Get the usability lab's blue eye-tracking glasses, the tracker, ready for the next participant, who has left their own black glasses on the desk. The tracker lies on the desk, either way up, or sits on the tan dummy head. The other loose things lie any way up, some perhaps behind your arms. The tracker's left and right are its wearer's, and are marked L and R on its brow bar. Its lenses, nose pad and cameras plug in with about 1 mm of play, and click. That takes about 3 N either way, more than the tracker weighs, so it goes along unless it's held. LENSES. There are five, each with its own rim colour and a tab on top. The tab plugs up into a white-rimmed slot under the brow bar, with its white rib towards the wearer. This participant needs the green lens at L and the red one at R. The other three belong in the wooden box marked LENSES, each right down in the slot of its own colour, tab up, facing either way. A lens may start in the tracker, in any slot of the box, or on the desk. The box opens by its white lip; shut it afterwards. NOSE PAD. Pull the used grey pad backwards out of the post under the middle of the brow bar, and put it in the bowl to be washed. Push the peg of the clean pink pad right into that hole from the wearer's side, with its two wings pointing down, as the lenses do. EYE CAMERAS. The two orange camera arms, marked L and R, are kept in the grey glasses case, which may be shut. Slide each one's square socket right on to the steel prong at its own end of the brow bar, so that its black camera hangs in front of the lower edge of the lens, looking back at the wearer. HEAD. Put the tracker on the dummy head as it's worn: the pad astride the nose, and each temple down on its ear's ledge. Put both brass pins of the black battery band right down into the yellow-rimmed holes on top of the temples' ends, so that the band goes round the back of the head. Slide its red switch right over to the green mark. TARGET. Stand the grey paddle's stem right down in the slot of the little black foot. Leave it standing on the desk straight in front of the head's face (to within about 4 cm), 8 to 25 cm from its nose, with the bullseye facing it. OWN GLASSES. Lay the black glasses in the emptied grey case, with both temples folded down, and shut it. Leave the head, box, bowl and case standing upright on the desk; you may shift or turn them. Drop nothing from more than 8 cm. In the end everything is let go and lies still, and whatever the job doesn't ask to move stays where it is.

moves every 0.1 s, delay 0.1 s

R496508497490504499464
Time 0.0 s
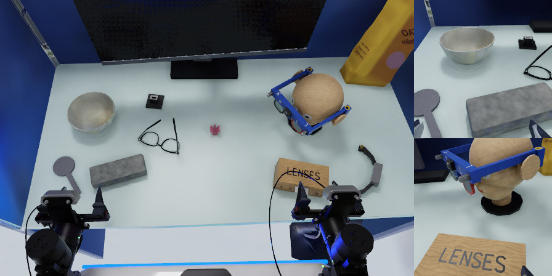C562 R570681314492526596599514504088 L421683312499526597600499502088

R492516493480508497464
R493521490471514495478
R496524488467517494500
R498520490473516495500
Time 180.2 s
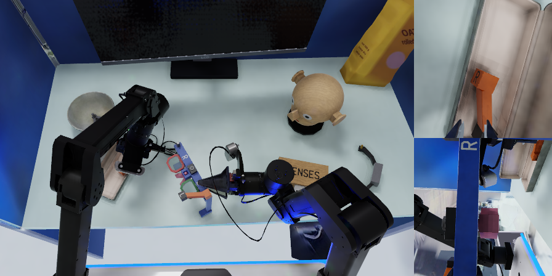C562 R494677312400498499498600502016 L441703340460589479408461509019

L496497495498501502500
L498498497
L499499498
hold
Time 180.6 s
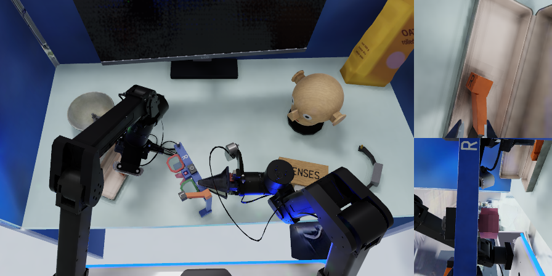C562 R494677312400498499498600502016 L440702339459588478409460510019

hold
hold
L496506500
L493511499
L494512501
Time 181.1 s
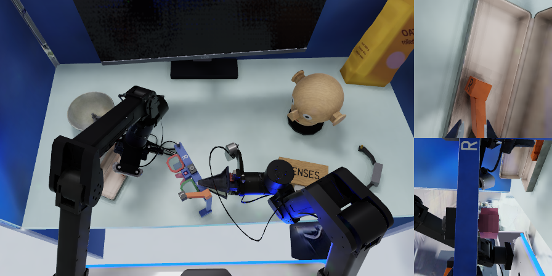C562 R494677312400498499498600502016 L439703338458588477409459511019

L495509503502499499500
L498505503
L498505502
L498507501
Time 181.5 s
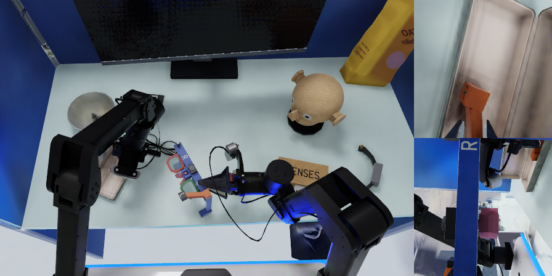C562 R494677312400498499498600502016 L437706338458588478409460510019

L498508500
L497508501
L498506501
L499503502
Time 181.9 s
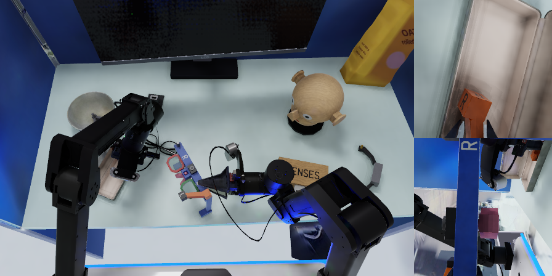C562 R494677312400498499498600502016 L436708337459588477409460510019

L500501502
L500500502
L500500502
L500501502501500500481
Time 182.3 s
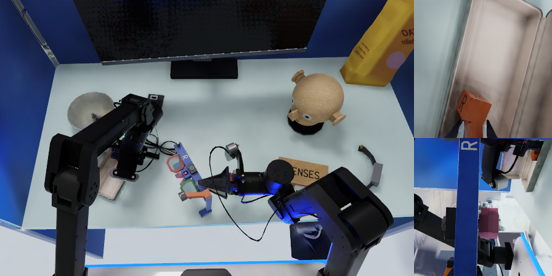C562 R494677312400498499498600502016 L436709338459588478409460510019

L500501502501500500481
L500501501501500500487
L500501501500500500488
L500501501500500500488
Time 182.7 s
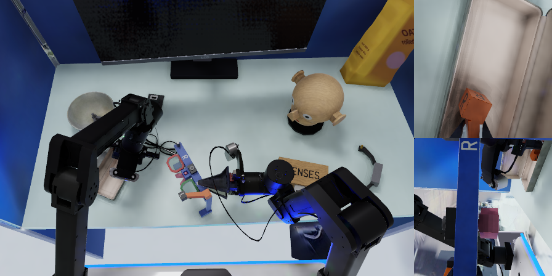C562 R494677312400498499498600502016 L436709338459589478409460510013

L500501501500500500488
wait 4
L500487500
L500474500
L507463497505491497491
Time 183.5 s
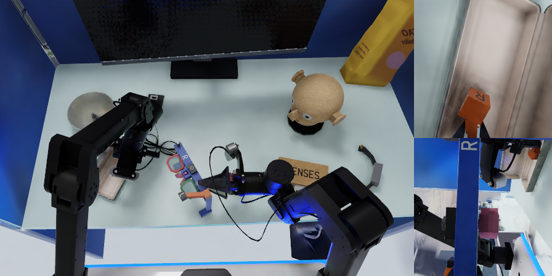C562 R494677312400498499498600502016 L436707339459589479409460509010

L515457493510482494491
L524459492515470490491
L529462491516462488491
L531466491515458487491
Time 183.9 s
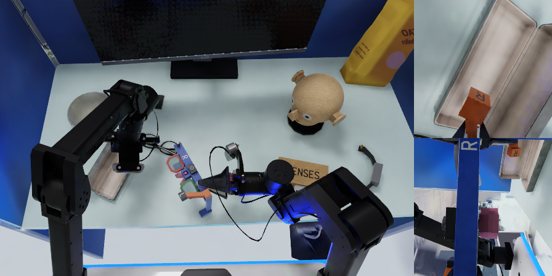C562 R494677312400498499498600502016 L441693339470594485407468480010

L530469492513456487491
L529473492510455487491
L528476493508454486491
L527477493505454486491
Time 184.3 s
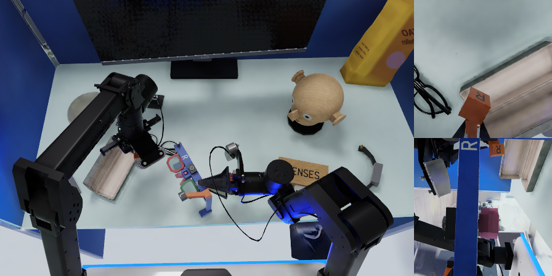C562 R494677312400498499498600502016 L450683337490599492429487431010

L527477495503454485491
L528477494500454485491
L528477493499454485491
L527476492496454484491
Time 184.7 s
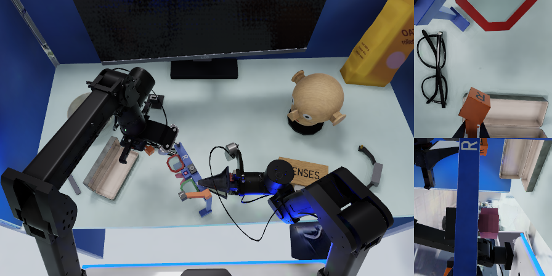C562 R494677312400498499498600502016 L459676336508600496477498403010

L527475491494454483491
L527475491491455483491
L528475490490455483491
L529476491487457482491
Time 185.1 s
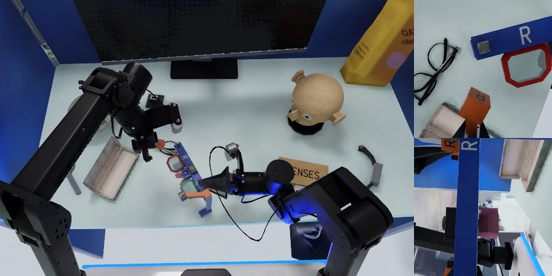C562 R494677312400498499498600502016 L467669334525597499533491406010

L529477492485458482491
L526483495485464484491
L523486496486470486491
L516497497490481490491
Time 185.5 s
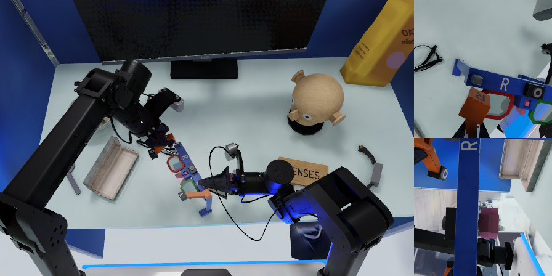C562 R494677312400498499498600502016 L476664333540592501570470436010

L511506498495490493491
L508504498498496496491
L507496499500499496491
L506493498501500496491
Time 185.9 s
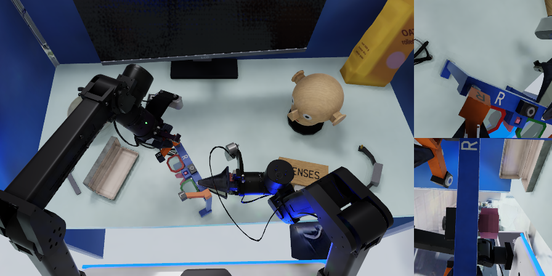C562 R494677312400498499498600502016 L478667333544590500577463449010

L506493497501500496491
L506493497500500497491
L506493497500501497491
L504495497
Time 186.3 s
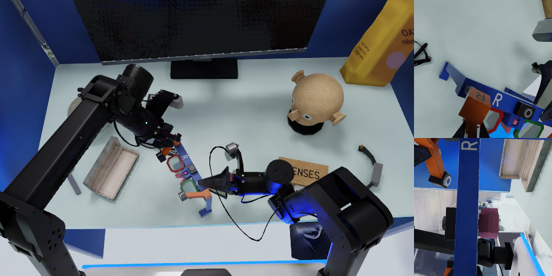C562 R494677312400498499498600502016 L479666333545589501577462449010

L502498498
L501499498
hold
hold
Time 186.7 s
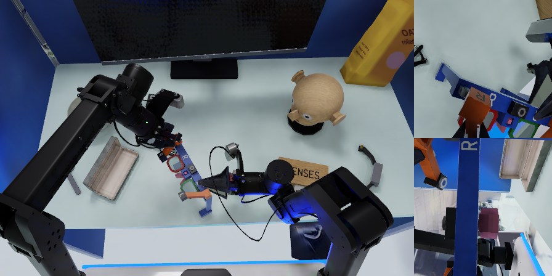C562 R494677312400498499498600502016 L479665332546589501576461448010

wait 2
L500500500504499505491
L499501500507499510491
L498501503511498513491
L496502505512497514491
L496502505512497515491
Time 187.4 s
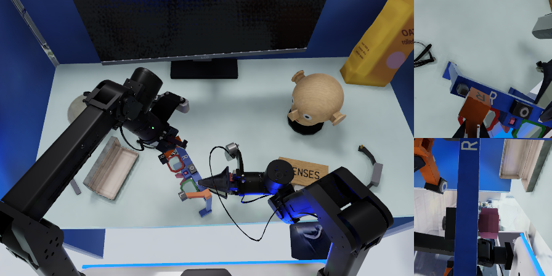C562 R494677312400498499498600502016 L480665331536593508579474445010

L497502505512497515491
L496502505511496514491
L496501506511496513491
L496500506508497508491
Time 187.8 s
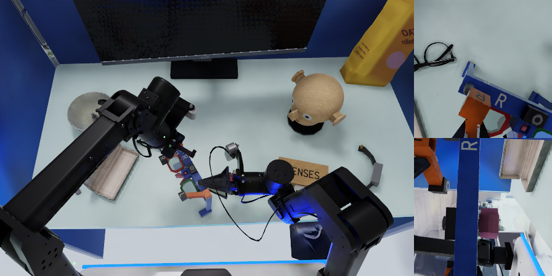C562 R494677312400498499498600502016 L480666331520596521582495444010

L497500505504498504491
L497499505502498501491
L497499505
L498499505
L498499505
L498499504
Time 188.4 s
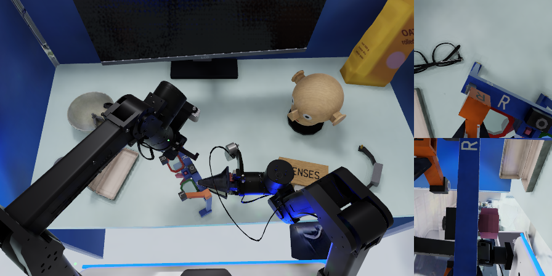C562 R494677312400498499498600502016 L480666331516596525583501444010

L499500503
hold
hold
hold
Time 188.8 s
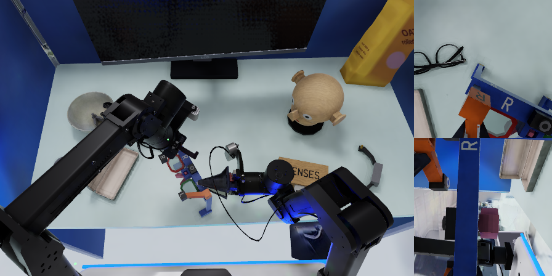C562 R494677312400498499498600502016 L480666332515595526583502445010

hold
L500502502501500501491
L499502504503500502491
L499502503502500502491
L499502501
hold
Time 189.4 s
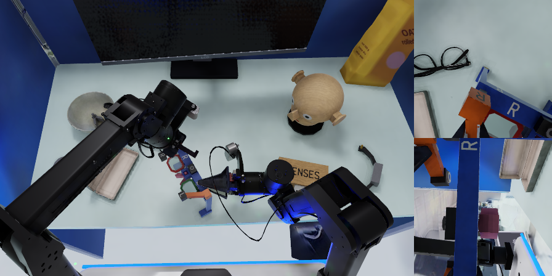C562 R494677312400498499498600502016 L479666334513595528584504446010

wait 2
L500504500498501500491
L500506499496501500491
L501508498496501500491
L500507498
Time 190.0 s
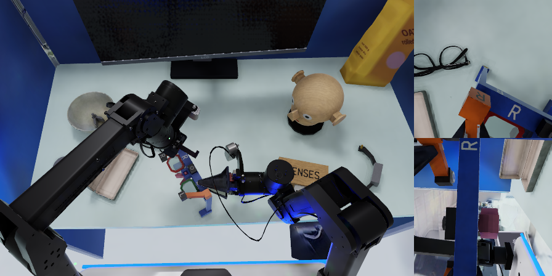C562 R494677312400498499498600502016 L479668334513596527584504445010

L500507498
L500509497
L500511496
L500511496497501500491
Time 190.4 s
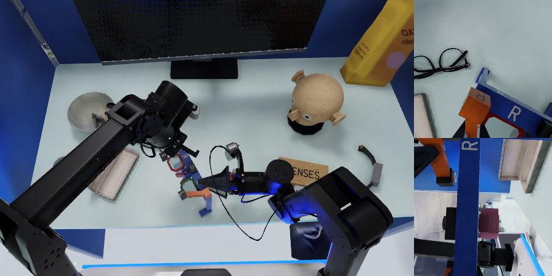C562 R494677312400498500498600501016 L479669334514595528584504445010

L499514495496501501491
L499516494495501502491
L499516494495501502491
L498518493494501503491
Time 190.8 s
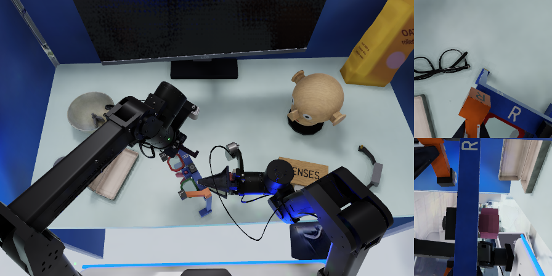C562 R494677312400498500498600501016 L479669334515595528584504445010

L500500500500500500491
hold
L500503500
L500503499
L500502499
L501502499
L500503499
L500502499
L500500499
L500497499
L500497499
L499498499
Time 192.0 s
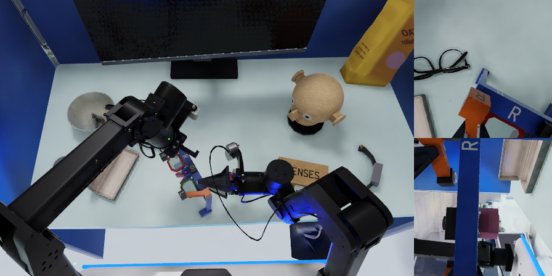C562 R494677312400498500498600501016 L479669334514595528584504445010

L499498499
L500498499
L500498499
L499498499
L499498499
L499498499
hold
L500496498498501501491
L501494497496502501491
